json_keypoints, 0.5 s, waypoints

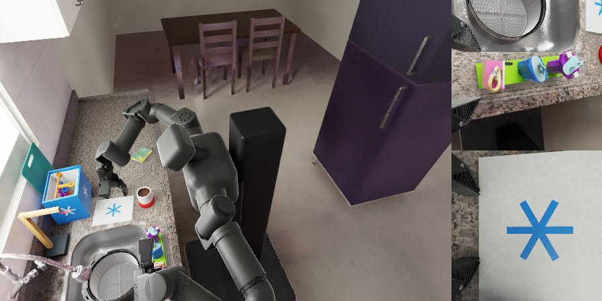R 429 -304 1, 1 -2 -100, 100 -9 1, 81. L 237 210 127, -4 -50 -87, -100 8 0, 63. Camera 96 690 1164, -19 -70 -69, -96 26 0
{"right": {"points": [428.1, -301.5, 121.1, 378.3, -299.7, 0.7, 479.2, -308.7, 1.5]}, "left": {"points": [241.8, 269.2, 231.3, 195.7, 213.0, 127.2, 278.2, 206.2, 127.3]}}

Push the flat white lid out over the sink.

{"right": {"points": [432.8, -234.6, 123.6, 383.7, -232.3, 3.2, 483.7, -240.7, 4.1]}, "left": {"points": [241.7, 269.2, 231.1, 195.8, 213.1, 127.0, 278.0, 206.2, 127.1]}}
